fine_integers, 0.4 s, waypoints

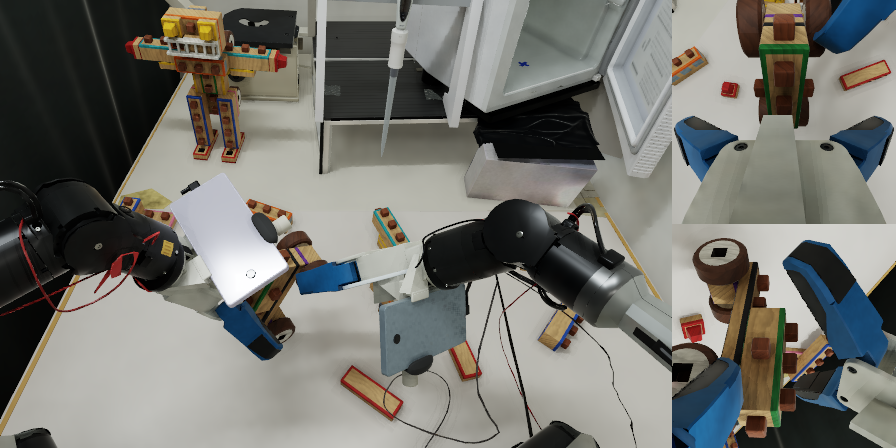R 220 -30 181, 27 63 -73, -50 74 45, 47. L 211 65 152, 35 -43 -83, -85 -53 -8, 29. Camera -136 -16 705, 66 -5 -75, -3 -100 5
22029,-2982,18093,-5734,25169,8250,4719,21114,6538,15245,24472,-13982,7993,2930

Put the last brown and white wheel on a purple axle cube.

22013,-3003,18106,-5747,25234,8298,6966,21312,6734,15227,24509,-13907,7983,0
